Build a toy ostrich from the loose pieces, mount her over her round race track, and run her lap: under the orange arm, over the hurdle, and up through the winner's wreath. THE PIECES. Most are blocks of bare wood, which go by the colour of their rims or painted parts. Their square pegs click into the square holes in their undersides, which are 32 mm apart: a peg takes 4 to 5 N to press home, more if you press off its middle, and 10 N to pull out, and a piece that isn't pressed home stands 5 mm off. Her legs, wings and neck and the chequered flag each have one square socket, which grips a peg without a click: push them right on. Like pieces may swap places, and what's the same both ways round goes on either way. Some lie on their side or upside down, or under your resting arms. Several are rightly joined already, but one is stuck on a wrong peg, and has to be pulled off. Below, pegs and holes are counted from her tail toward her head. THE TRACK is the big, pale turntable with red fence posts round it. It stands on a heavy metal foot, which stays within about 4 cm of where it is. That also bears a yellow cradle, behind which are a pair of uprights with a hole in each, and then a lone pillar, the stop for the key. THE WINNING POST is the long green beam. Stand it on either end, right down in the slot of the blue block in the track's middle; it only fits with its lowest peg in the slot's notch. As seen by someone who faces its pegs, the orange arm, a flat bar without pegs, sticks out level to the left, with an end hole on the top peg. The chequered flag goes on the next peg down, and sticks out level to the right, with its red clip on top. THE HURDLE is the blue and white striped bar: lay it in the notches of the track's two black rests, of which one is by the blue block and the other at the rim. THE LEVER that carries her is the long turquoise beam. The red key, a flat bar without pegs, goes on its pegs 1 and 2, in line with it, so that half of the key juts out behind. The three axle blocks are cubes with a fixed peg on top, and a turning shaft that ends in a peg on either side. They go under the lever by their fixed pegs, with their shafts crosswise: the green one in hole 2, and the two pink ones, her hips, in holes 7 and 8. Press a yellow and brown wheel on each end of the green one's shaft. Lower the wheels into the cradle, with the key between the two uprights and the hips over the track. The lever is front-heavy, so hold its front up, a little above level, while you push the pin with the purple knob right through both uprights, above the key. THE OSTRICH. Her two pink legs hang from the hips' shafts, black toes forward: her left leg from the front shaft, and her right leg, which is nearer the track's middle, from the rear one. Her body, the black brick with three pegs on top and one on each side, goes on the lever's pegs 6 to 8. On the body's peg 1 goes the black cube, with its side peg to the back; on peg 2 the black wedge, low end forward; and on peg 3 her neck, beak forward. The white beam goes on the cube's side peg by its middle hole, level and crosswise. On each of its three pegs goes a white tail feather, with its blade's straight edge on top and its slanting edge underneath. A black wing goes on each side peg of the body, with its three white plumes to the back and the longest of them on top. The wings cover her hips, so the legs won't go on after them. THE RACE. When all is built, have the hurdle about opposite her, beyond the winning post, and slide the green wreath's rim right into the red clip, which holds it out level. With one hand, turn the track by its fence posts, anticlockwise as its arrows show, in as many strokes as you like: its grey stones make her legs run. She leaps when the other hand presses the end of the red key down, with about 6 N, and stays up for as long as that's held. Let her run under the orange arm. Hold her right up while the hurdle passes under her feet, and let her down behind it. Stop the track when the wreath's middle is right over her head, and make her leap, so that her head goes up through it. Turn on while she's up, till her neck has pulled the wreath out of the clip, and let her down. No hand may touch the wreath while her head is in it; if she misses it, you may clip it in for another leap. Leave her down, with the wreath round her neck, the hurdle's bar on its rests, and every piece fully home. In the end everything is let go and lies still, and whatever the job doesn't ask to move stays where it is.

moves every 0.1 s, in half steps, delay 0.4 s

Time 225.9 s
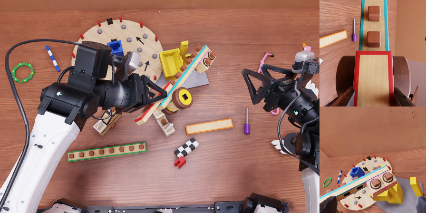C571 R560637326445525579579545541069 L509649313583554513555417493031

R496526495499492496500 L535580513539538519490
R494526496499492496500 L537574518541538519490
R494526496499492496500 L539562519543538518490
R496526495499492496500 L539562519543538518490
R494526496499492496500 L541558523545538517490
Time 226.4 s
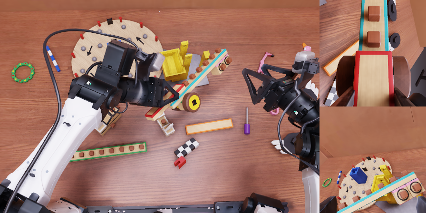C571 R560637326445525580579545541069 L516662318579561509559429462031

R494526496499492496500 L541554525545538517490
R496526495499492496500 L541554523545540517490
R494526496499492496500 L541554523544540515490
R494526496499492496500 L541556523542540516490
R496526495499492496500 L541556525542540516490
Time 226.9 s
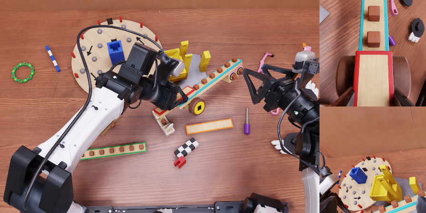C571 R560637326445525580579545541069 L524677323573568508554450432031

R494526496499492496500 L543558524542542516490
R494526496499492496500 L541558523541542517490
R496526495499492496500 L537554520536538516490
R494526496499492496500 L529542515530532512490
R494526496499492496500 L522534509524526508490
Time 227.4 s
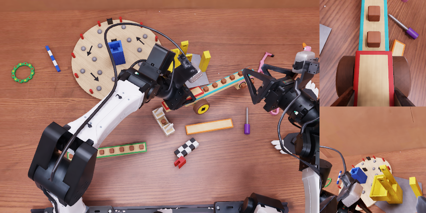C571 R560637326445525580579545541069 L531688329568573508541471413031

R496526495499494496500 L519528506519520506490
R494526496499492496500 L518528504515516505490
R494526496499492496500 L517528500512514504490
R494526496499492496500 L516524498510512505490
R494526496499492496500 L514522497508512503490
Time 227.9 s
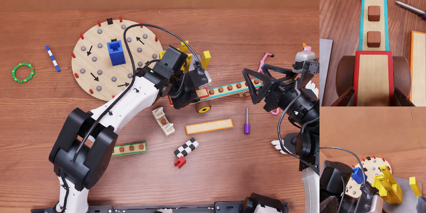C571 R560637326445525580579545541069 L536697333564577509525490404031

R494526496499492496500 L514522497506510504490
R494526496499492496500 L511518500507508502490
R494526496499492496500 L507514502507504497490
R496526495497494497500 L504512499506504498490
R496522495497494499500 L498518490
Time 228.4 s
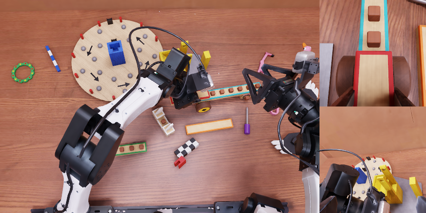C571 R560637326445525580579545541069 L537701333562578509520495402031

R496514495 L496524482495504504490
R494512496 L496524482495504504490
R494512496 L496524482495502504490
R494512496 L496522482495502504490
R493512494 L496524482495502504490
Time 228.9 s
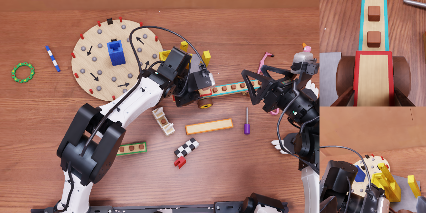C571 R560639326445526579580544541069 L538700336565575513519500402031

R493510494 L496524482495502504490
R493510494 L496524482495502504490
R493508494 L496524482495502504490
R493508494 L496524482495502504490
R493508494 L496522482495502504490
R493508494 L497518486
R493508494 L498510490
R494506496 L499508492
R497504497 L499508492
